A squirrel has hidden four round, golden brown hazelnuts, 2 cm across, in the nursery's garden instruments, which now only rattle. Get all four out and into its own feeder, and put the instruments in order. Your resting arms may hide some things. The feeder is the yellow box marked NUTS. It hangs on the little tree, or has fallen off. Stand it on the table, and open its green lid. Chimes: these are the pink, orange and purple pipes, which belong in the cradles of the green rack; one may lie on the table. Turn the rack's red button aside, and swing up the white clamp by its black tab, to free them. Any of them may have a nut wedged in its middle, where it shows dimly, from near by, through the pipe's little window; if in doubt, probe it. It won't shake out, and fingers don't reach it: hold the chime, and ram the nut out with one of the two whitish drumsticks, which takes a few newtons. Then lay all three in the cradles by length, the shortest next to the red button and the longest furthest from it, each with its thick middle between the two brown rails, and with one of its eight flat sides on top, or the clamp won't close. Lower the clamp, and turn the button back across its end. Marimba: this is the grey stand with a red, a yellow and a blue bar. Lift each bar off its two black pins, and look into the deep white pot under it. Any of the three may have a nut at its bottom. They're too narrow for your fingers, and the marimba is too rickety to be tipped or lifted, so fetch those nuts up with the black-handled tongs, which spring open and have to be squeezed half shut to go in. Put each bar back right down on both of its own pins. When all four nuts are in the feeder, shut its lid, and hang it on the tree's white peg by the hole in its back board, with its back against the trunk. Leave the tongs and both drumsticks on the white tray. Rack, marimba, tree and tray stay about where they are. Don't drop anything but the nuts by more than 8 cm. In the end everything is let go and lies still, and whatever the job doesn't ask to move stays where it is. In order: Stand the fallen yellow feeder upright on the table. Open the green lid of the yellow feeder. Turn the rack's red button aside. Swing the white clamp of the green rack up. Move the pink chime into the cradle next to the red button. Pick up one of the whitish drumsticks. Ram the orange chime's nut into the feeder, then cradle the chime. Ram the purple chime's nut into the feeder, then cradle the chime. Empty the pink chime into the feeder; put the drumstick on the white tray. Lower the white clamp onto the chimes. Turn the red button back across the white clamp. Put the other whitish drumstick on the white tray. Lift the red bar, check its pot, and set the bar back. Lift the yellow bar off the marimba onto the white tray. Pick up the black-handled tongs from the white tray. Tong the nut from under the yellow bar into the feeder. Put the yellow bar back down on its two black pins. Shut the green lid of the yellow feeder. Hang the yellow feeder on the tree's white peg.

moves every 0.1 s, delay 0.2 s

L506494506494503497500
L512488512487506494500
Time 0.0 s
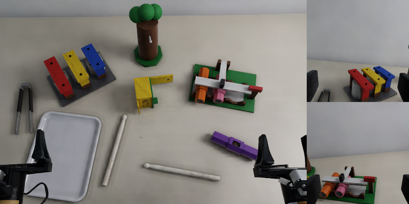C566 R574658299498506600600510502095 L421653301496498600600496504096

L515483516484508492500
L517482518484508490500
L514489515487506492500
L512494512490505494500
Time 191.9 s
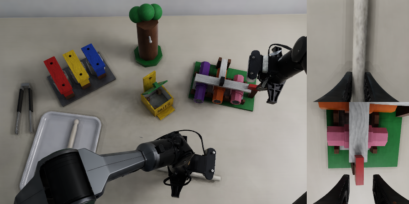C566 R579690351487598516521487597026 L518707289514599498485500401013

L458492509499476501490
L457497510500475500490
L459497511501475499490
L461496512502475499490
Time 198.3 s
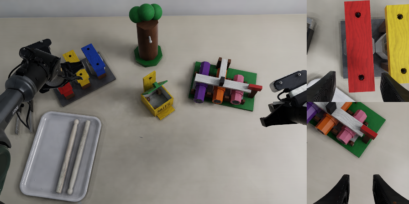C566 R581671324492585552595491530026 L426684357481592534587500550054

R502487490506516505500 L496495501
R502484487507519506500 L498496499
R502486488506518505500 L498496499
R502488491506515505500 L498496499
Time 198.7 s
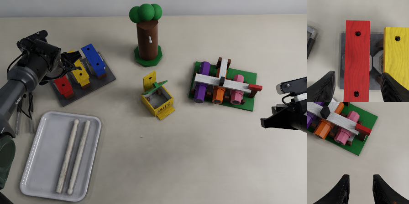C566 R581668320496583556599494515026 L425683358479592534585500552054

R501492496504510503500 L499497500
R501493497503508502500 L499497500
R500494497503507502500 L500498500
R501494495503508502500
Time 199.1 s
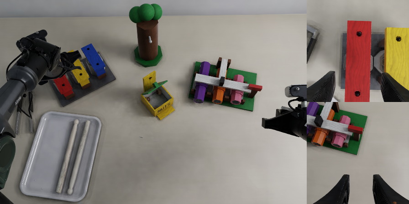C566 R581665317501580560600498501026 L425683358479592534585500553054

R500494495503508503500
R500494494502508503500
R500495496502506502500
R500497498501504501500
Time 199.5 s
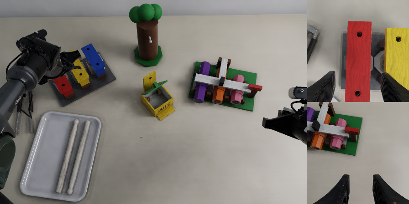C566 R581663315505578562600501491026 L425683358479592534585500553054

hold
hold
hold
R499499501
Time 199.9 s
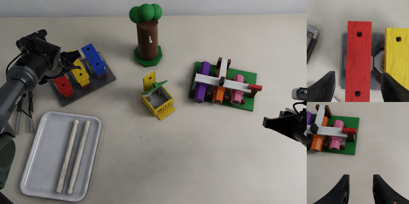C566 R582662314506578562599502488026 L425683358479592534585500553054

hold
hold
hold
hold
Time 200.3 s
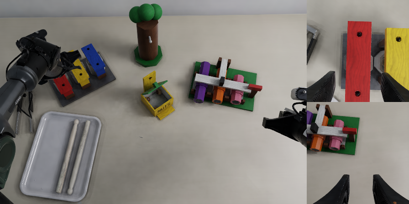C566 R581662314506578562599502488026 L425683358479592534585500553054

hold
L498508504
L496515507
L496515507
L496518508
L496518507
L497518507
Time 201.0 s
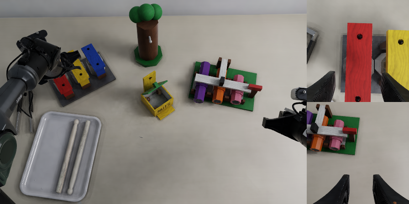C566 R581662314506578562599502488026 L424685360479592534585501552054

L497517506
L498513504
L498512503
L498513503
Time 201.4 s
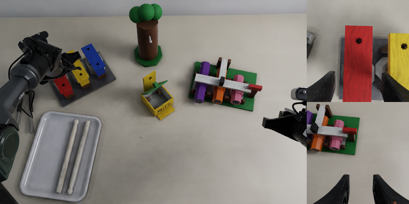C566 R581662314506578562599502488026 L423689362478592534585501552054

L498514504
L497515503
L498512502
L499509501
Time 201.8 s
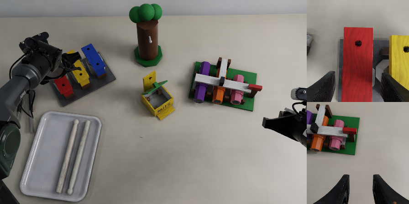C566 R581662314506578562599502488026 L422691363479592534585501552054

L499507501
L500507500
L500507500
L500506500
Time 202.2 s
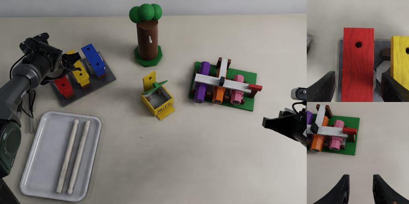C566 R581662314506578562599502488026 L422692363479592534585500552054

L499504500
L499502500
hold
hold
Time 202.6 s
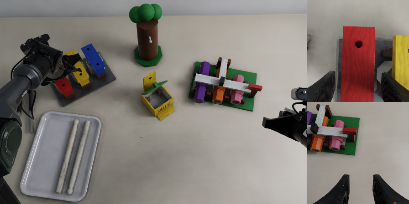C566 R581662314506578562599502488026 L422693363479592534585500553054

hold
L500500500500500500475
L500500500500500500475
L500500500500500500487
L501499500500500500492
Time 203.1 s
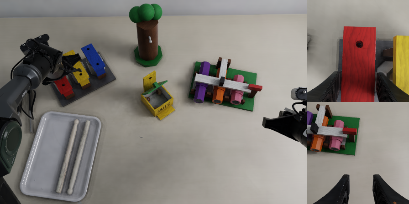C566 R581662314506578562599502488026 L422693363479592534585500553038

L501500500500500500492
L500500500500500500492
L500493500
L500487500
L498478497
L496469495
L492472490
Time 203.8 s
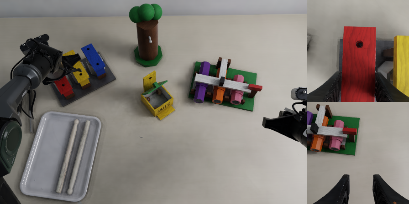C566 R581662314506578562599502488026 L422692363479592533585501553038

L489480486
L489488486
L491493486
L494494489
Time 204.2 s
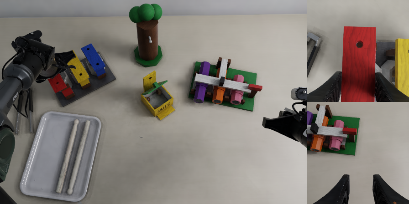C566 R581662314506578562599502488026 L418686359478592533585501553038

L496493492
L496493494
L496493495
L496493495
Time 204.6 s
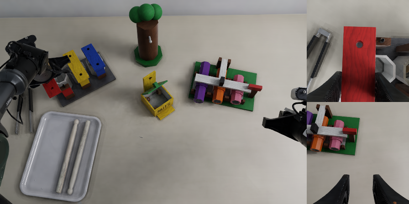C566 R581662314506578562599502488026 L416686355478592532585502553038

L498493496
L500493498
L501494500
L501494501
